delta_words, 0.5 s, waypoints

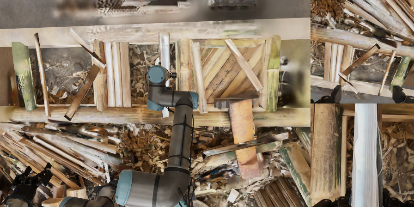R -147 1276 19, -1 100 -1, -100 -1 0, 53. L -614 850 -353, -10 87 47, -98 0 -21, 87. Camera 1446, -15 98 -10, 99 15 0

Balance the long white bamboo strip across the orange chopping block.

R up 37 away 2 tipaway 0 close 40
